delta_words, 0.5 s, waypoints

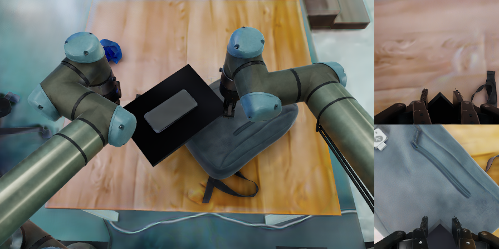R 125 777 409, 0 100 1, -14 1 -99, 37. L -222 783 394, 0 100 0, 13 0 99, 38. Camera 989, 0 91 42, 100 0 0

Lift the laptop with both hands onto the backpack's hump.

R right 115 up 1 near 23 cw 10 tipleft 1 close 16 L right 123 up 2 away 37 cw 10 tipright 1 close 17
